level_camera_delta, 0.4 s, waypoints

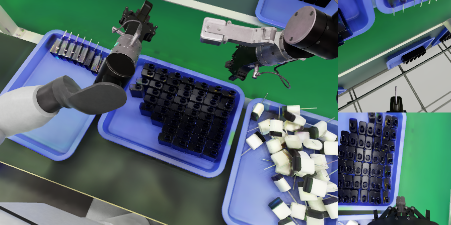R 155 546 331, -31 89 33, 23 -26 94, 0. L -69 526 460, 13 39 91, -84 -44 31, 23. Camera 763, 0 94 35, 100 0 0

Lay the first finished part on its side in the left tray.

R505507494496496493500 L478509500485483489477
